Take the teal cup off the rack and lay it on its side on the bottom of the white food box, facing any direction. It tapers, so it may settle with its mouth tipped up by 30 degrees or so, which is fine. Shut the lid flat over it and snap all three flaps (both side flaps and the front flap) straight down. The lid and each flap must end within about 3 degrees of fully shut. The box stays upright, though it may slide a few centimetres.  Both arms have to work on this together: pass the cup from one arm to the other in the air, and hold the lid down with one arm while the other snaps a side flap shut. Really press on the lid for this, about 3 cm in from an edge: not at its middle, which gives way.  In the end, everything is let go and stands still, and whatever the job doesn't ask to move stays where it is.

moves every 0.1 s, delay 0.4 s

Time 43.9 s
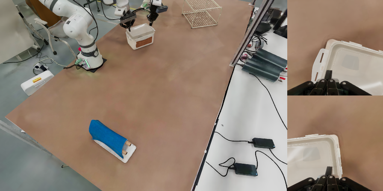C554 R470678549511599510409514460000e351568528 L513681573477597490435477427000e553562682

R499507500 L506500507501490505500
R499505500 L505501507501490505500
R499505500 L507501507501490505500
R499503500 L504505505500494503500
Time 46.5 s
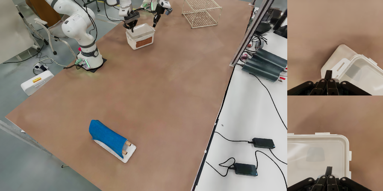C554 R474682552513599506413514452000e358566533 L520687578467593482465471411000e559562686

R499504500 L498508497
R499504500 L496507496
R499504500 L495507496
R499504500 L496504496
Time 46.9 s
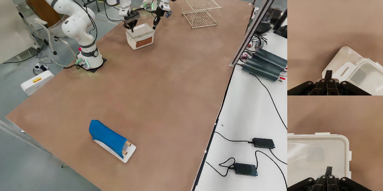C554 R474682552513599506413514452000e358566533 L519693578466593483466471411000e560565683

R499504500 L497502496
R499504500 L496502497
R499504500 L495502497
R499504500 L497501496
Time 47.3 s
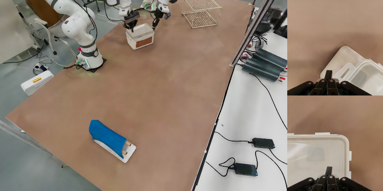C554 R474682552513599506413514452000e358566533 L518695577466593483465471411000e561566681

R499504500 L496500496
R499504500 L495500496
R499504500 L495500496
R499504500 L495500496
